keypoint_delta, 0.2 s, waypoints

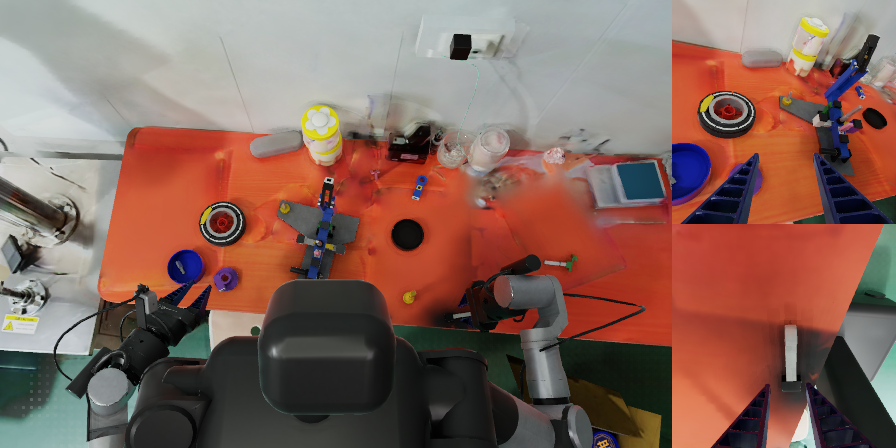R 334 1205 146, -16 99 -2, 14 0 -99, 33. L -312 1029 186, 42 36 83, 89 -35 -29, 49. Camera 1244, 0 95 31, 100 0 0

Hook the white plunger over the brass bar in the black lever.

R499507498501500494500499503 L500500500504498499496501501
